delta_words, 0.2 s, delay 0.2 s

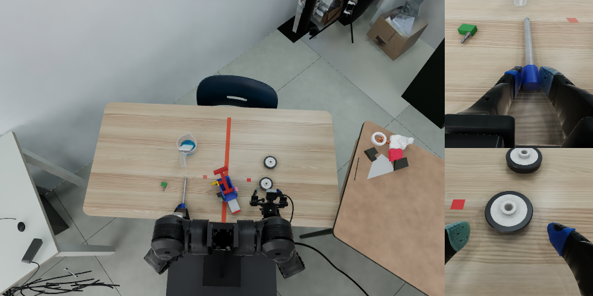R 197 1290 266, 4 51 86, 100 0 -4, 85. L -193 1307 196, 6 29 96, 100 0 -6, 17. Camera 1324, -1 94 35, 100 1 0

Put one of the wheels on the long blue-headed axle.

R left 1 down 6 away 13 tipaway 0 open 1 L right 0 close 17
